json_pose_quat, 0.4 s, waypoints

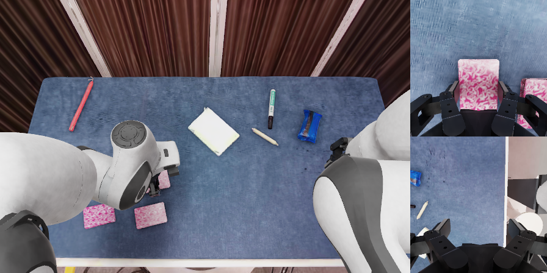R 325 -256 311, -2 0 -100, -100 3 2, 85. L 417 150 21, -1 0 -100, -96 -27 1, 53. Camera 181 -1 884, 40 0 -91, 1 -100 1
{"right": {"position": [0.325, -0.256, 0.311], "rotation": [0.009, 0.698, -0.716, -0.006], "gripper": 0.085}, "left": {"position": [0.417, 0.150, 0.021], "rotation": [0.004, 0.795, -0.606, -0.005], "gripper": 0.053}}

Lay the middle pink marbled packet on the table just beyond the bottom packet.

{"left": {"position": [0.422, 0.153, 0.017], "rotation": [0.000, 0.795, -0.607, -0.004], "gripper": 0.013}}
